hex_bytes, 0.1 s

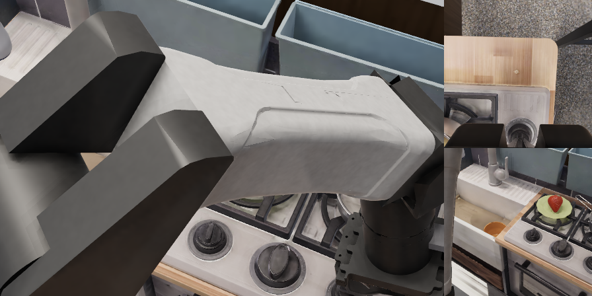R 131 598 262, 22 97 -10, -39 0 -92, 6. Camera 631, 0 81 58, 100 0 0

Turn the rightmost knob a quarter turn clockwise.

7F98088017F67F57F6B60
